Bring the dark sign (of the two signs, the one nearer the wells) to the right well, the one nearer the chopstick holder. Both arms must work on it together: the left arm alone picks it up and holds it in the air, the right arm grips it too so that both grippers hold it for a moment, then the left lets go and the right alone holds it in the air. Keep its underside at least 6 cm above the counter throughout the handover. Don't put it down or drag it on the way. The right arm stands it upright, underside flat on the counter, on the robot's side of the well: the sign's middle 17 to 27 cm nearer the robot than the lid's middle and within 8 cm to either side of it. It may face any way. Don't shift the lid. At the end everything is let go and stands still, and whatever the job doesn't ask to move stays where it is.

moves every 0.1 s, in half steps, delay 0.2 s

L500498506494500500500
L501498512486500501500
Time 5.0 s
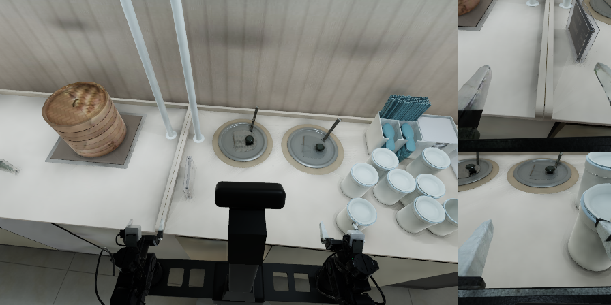C557 R594716316506519598600504493101 L427718322502522598600500498101

L501494524478500501500
L502492534474500501500
L506500548468500497471
L511504558464498492471
L525512561464496492483
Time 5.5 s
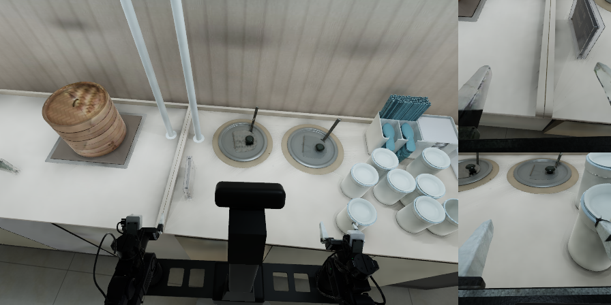C557 R594716316506519598600504493101 L427717329502538592600500498089

L534508544478500497500
L564512551478510497500
L585516554482506499500
L597520554486502507500
L604520531492510508500
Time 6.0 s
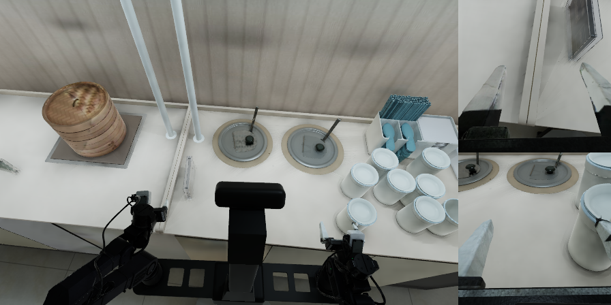C557 R594716316506519598600504493101 L438719343499557582600495505072

L591514518498508508500
L570510505500508506500
L554508502502506506500
L526504501
L512502499
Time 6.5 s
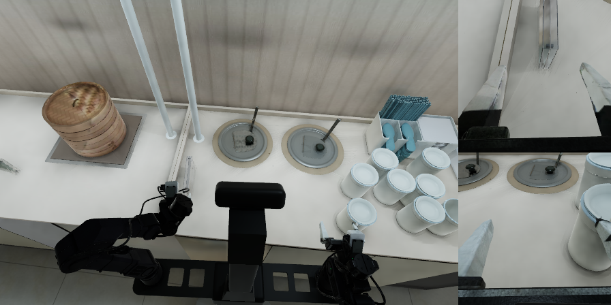C557 R594716316506519598600504493101 L454721347499557582600500501072

hold
hold
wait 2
L501516514502500500500
L499530528506500500500
L494548544
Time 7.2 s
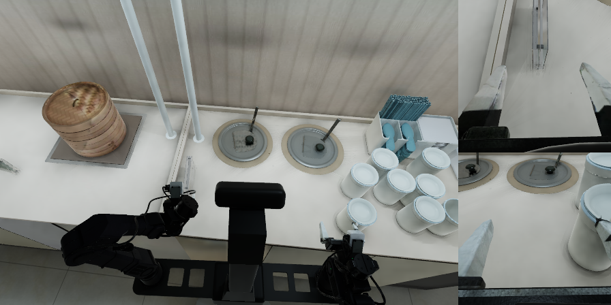C557 R594716316506519598600504493101 L457721348501556583600499500072

L490558554502498502500
L491552556
L488550551
L492538540500498504478
L491528532500498502478
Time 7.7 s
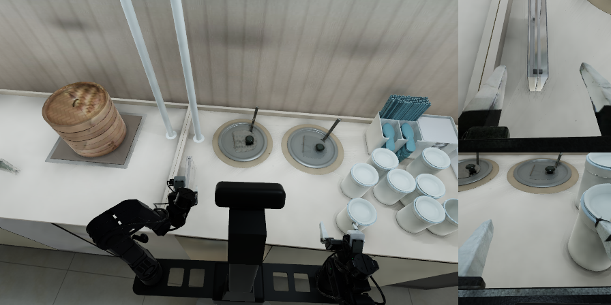C557 R594716316506519598600504493101 L457732362501552585600499500067

L495520518498500502488
L494512510
L498506504500500500460
L498504502500500500460
L498504500498500500465
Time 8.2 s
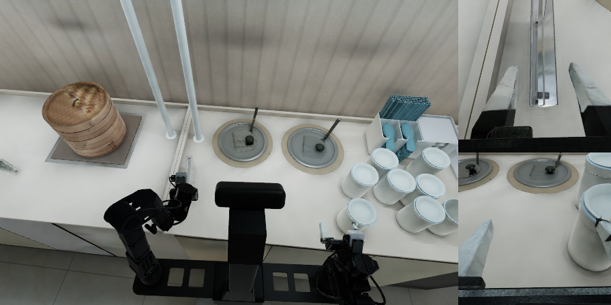C557 R594716316506519598600504493101 L457735366500552585600499500035

L496504498498500502479
L496504498498500502478
L496504498498500500478
hold
hold
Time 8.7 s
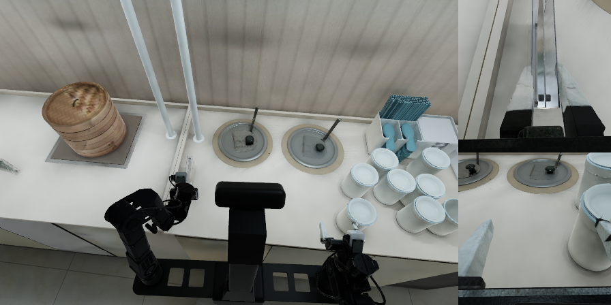C557 R594716316506519598600504493101 L457735366501552585600499500022

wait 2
R500494504494500500500 L500486496
R500488508488500501500 L502470494500504502490
R501478518478500501500 L512446493502514500490
R501472528470500501500 L524424495504520496490
R500466544462498500500 L536412502510526492490
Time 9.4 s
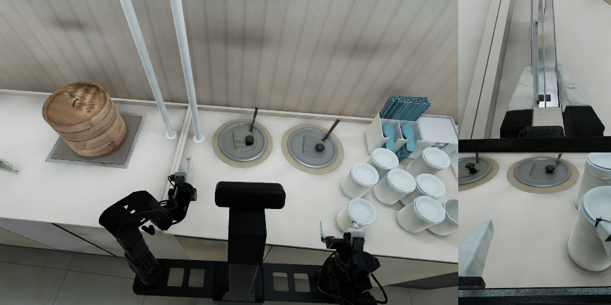C557 R594712318506526596600503493101 L456733363503558581600504493022

R498464554456498500500 L544408508514530489490
R489470561456488496500 L546420508512532489490
R481478563460482492500 L544430506512532489490
R475486557465476490500 L544438508512530489490
R462490552471468489500 L543440510512530489490
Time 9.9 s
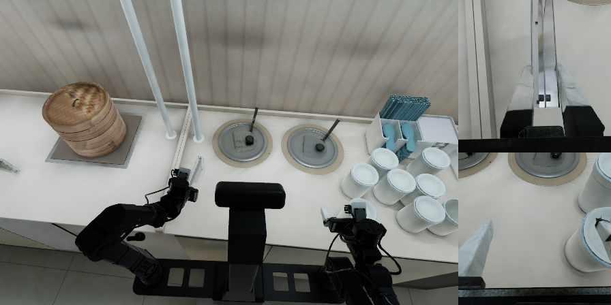C557 R593703328502550587600499498101 L465723360526559576594502467022

R460492546476466491464 L545444510512530491490
R458492542477464489464 L547444512512530491490
R460492540479468489478 L547446512512532489490
R456492540482466491500 L547450512512532489490
R450494538482462491500 L545454510512530491490
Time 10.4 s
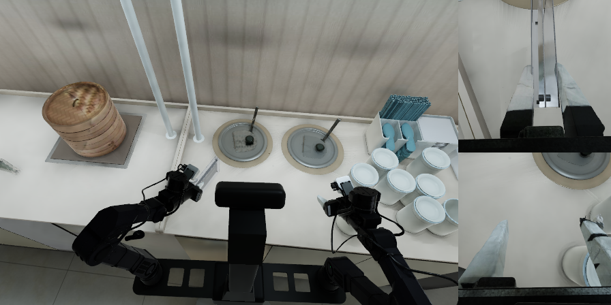C557 R585699338486565575596491526066 L475718359548559565580500441022

R452496538482464491500 L547456510510532492490
R448498536484464491500 L548456510510534490490
R448498536484464491500 L547458512512532491490
R443498533484462493500 L547460512512532491490
R443500531486462493500 L547460510510532492490
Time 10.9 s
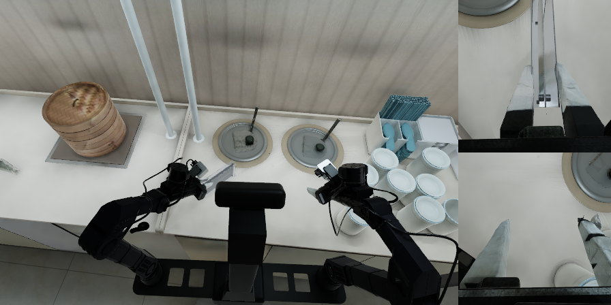C557 R573696345471575560582488555066 L484715357566558547559498420022

R441502529486462493500 L547462512510532492490
R441502527486462493500 L549462512510532492490
R439504525486462495500 L548464510510534492490
R437506521486462495500 L548466508510534492490
R437508517486462495500 L548468508508534490490
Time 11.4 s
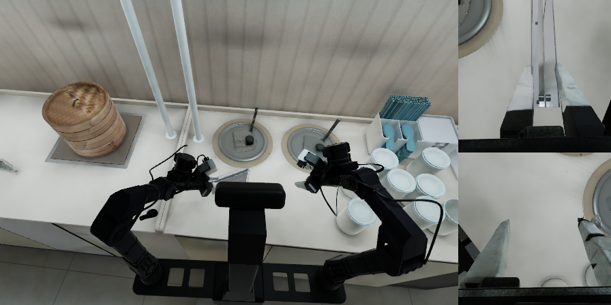C557 R559694351458582539557490581066 L495714356578558523530497405022

R437508513486460495500 L550468508508534490490
R436510509488460497500 L550470508508534492490
R434512507488462497500 L548470506510534492490
R442514503488466497500 L546470504508530492490
R448514500490470498500 L542472502506526492490
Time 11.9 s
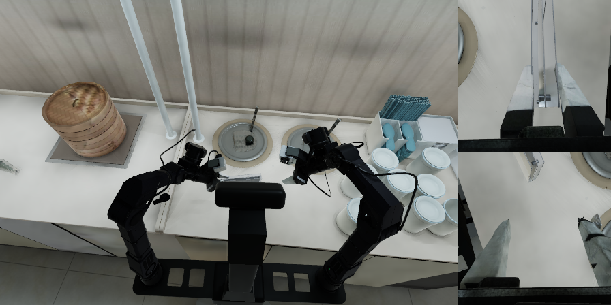C557 R547693353452585520531495595066 L503714356582557501504496400022

R462512498492478498500 L536472502508522492490
R470510497494482498500 L530472503508516490490
R482506499496490498500 L520472503508510490490
R490506500 L514472503508506492490
R496504500 L510474502506502492490
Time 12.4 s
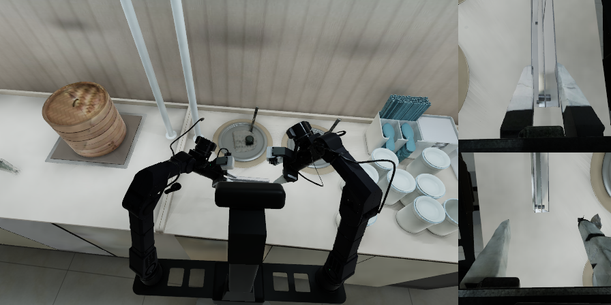C557 R539695353450586507514500599066 L509713356582556489489496401022

L510474502506502492490
L510474502508502492490
L510472502508504492490
L508476502506502492490
L504486502
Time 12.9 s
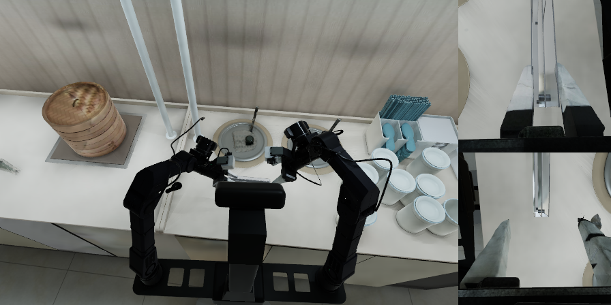C557 R539695353450587506513500599066 L509712356583555489489497401022

L502494500
hold
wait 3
R492514500
R482528503
R474544501
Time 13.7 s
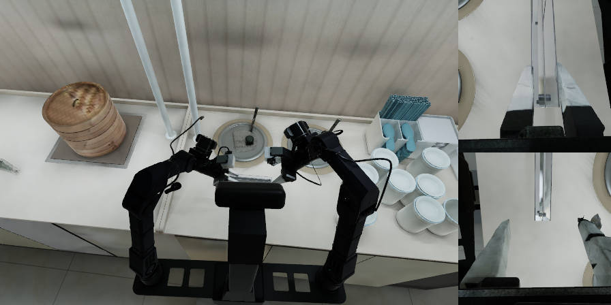C557 R538696353450587506513500599066 L510710356584553490488499401022

R468552499
R468552497
R472548499
R478538499498498500482
R482532499498498500482
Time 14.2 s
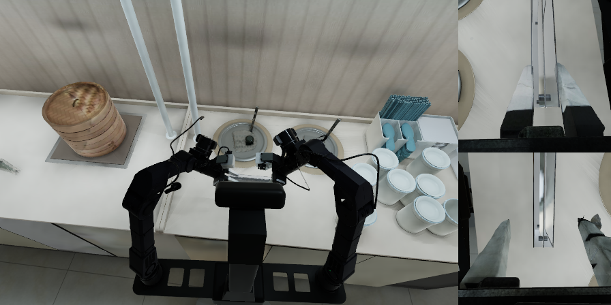C557 R532707354450586506513500599066 L510710356584553490488499401022

R488522501500500500490
R494514498
R498506498500500498460
R498502500500500500460
R498500500500500500466
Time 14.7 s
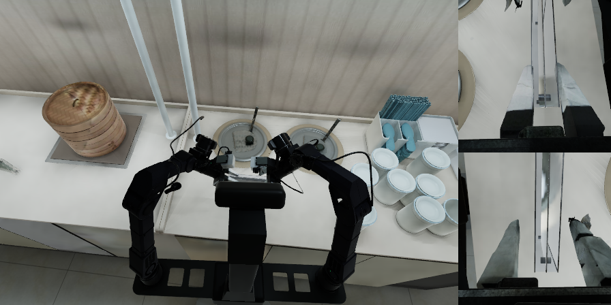C557 R529711354451587506512501599034 L510710356584553490488499401022

R500500502500500500479
R500500502500500500479
R500500502500500500479
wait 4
L500502500500500502521
L500502500500500502521
L498502502500500502516
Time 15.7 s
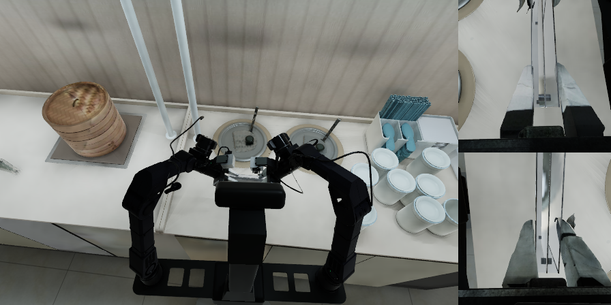C557 R529712354452587505512501599022 L510709356585552490488500401032

R498490500 L496516500
R498488500 L496518500496500504500
R498490500 L498514500
R498492502 L498508500
R498496500 L484496501500500502521
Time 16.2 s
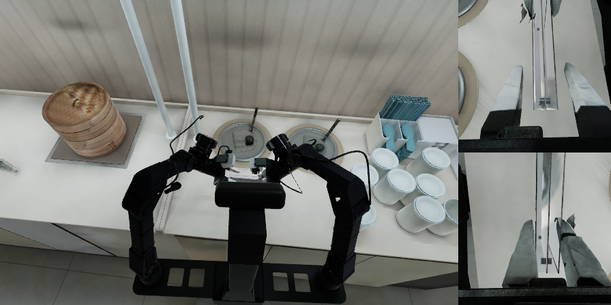C557 R529713353452587504512502599022 L511709356585552490487501401041

L472484503500500500521
R516498503500502500490 L452468508500498500511
R534498506500504500490 L440456511
R561498513500508500490 L435454513
R579498514500512500490 L437456513
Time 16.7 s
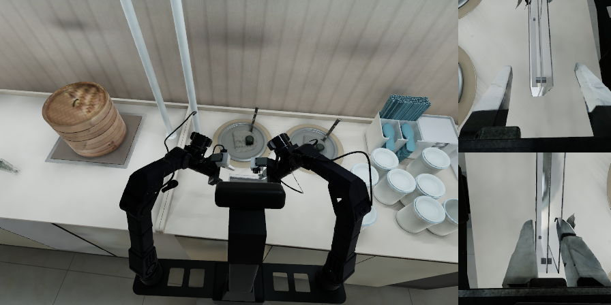C557 R532712354451587505512501599022 L501704356584553488487499401061

R601498519500516498490 L451464512
R613498521500516498490 L462472510
R619498523498518498490 L480484505
R621500524498520498490 L494494504
R623502524498520498490
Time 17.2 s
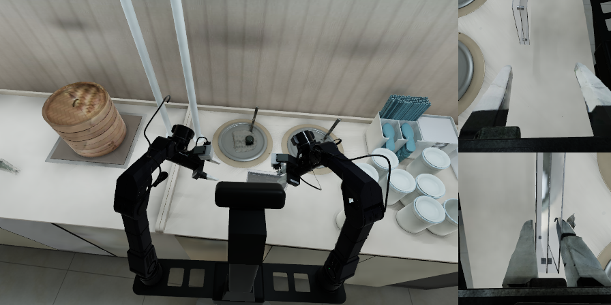C557 R552711358451587509519501598022 L491698358584553489488500401061

R623504524498520500490
R621508524496520500490
R623514524496522498490
R621522522494522500490
R619526521494520500490
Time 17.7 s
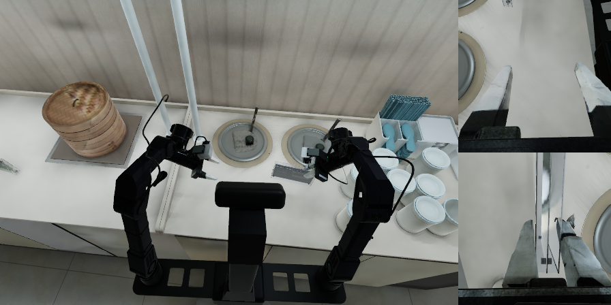C557 R581711364452586517530498595022 L491698358584553489488500401061

R595556514492516500490
R568584509492514502490
R534596498492508504490
R512592491492504504490
R500572490494500502490
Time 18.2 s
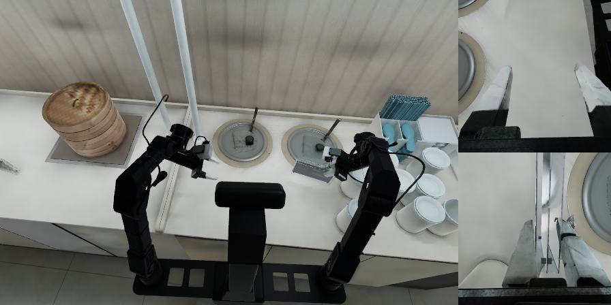C557 R597723367454587521538498592022 L491698358584553489488500401061

R496556490494500502490
R496542492494500502490
R498534492494500502490
R496524492
R496518492
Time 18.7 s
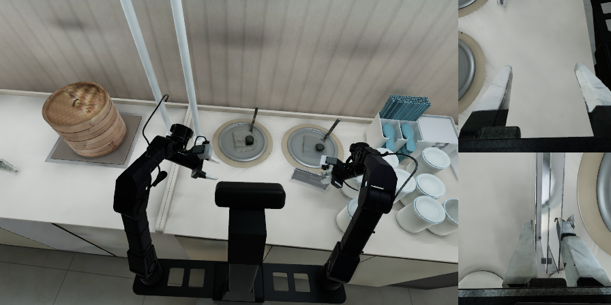C557 R598735367454587520538499592022 L491698358584553489488500401061

R496512492
R496510492
R496508492
R496506494
R496506494
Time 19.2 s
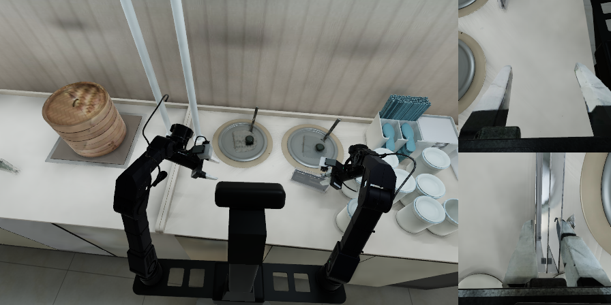C557 R598737367454587520538499592022 L491698358584553489488500401061

R496506494
R498506494
R498504496
R498504496
R498504496
R498502496
hold
R500502498498500500521
R500502498498500500521
R502502498500500500516
R504502502
R504500502
hold
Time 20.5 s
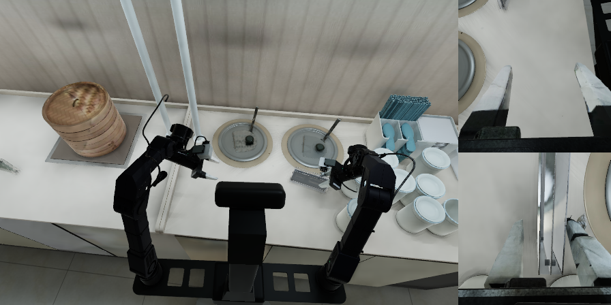C557 R596737366453586518538501593041 L491698358584553489488500401061

hold
R504486500500500498513
R506472500500500498513
R510450500500500500507
R512434497
R516418499
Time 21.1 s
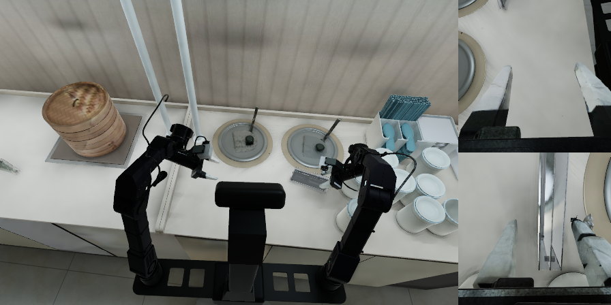C557 R597733366453587517537502593053 L491698358584553489488500401061

R516408499
R516420501
R514440499
R508470500
R504490502
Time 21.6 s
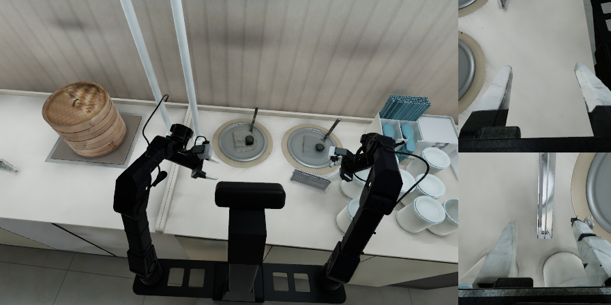C557 R600715365453587518537501593053 L491698358584553489488500401061

hold
hold
hold
hold
hold
hold
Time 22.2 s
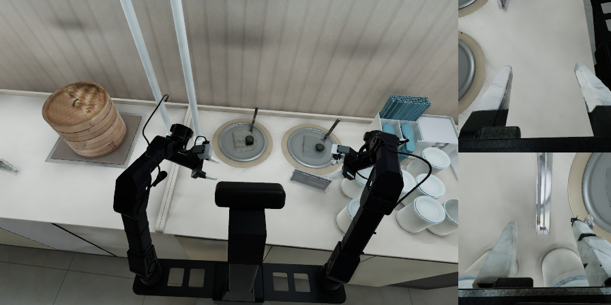C557 R600713365453587518538501593053 L491698358584553489488500401061

hold
hold
hold
hold
hold
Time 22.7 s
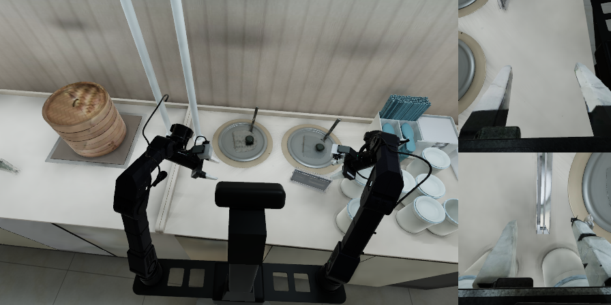C557 R600713365453586519538501592053 L491698358584553489488500401061

hold
hold
hold
hold
hold
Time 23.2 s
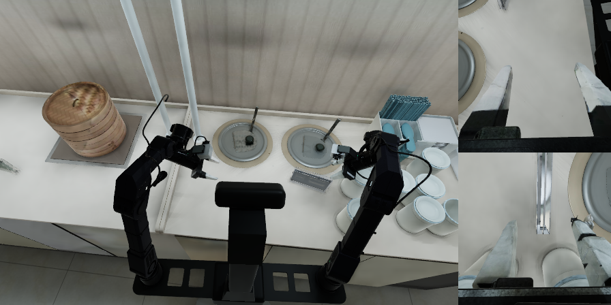C557 R600713365453586519538501592053 L491698358584553489488500401061

done
